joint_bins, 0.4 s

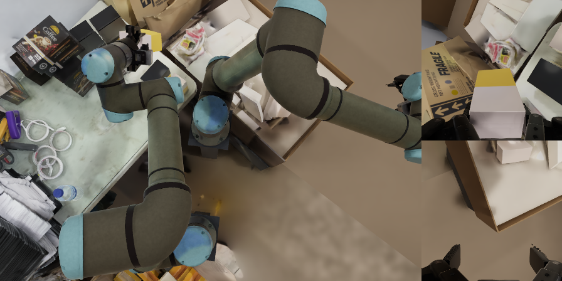R joints -97 -68 84 -96 -71 -40, -613 -359 186, 13 -35 -93, 51 -78 36, 88. L joints 16 -77 106 -156 -104 -76, 261 -412 241, -7 -62 -78, 0 78 -62, 58. Camera -33 43 1172, 2 -17 -99, -99 -13 0

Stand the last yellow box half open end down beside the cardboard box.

128 128 128 128 128 128 255 112 132 102 191 176 216 168
